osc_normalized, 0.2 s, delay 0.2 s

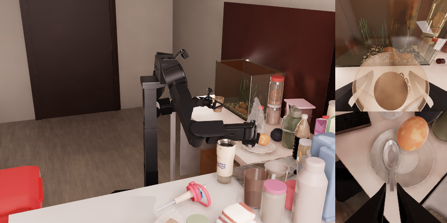R 521 -352 55, 29 48 -83, 85 -52 0, 24. L 533 293 87, 98 13 -16, 14 -99 2, 82. Base. Camera -205 -2019 896, 15 93 -34, 99 -16 0

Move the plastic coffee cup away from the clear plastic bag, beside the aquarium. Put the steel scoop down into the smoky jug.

[0.000, 0.000, 0.000, 0.000, 0.000, 0.000, 0.52, 0.000, 0.019, -0.022, 0.005, 0.001, 0.007, -0.53, 0.000, 0.000, 0.000]
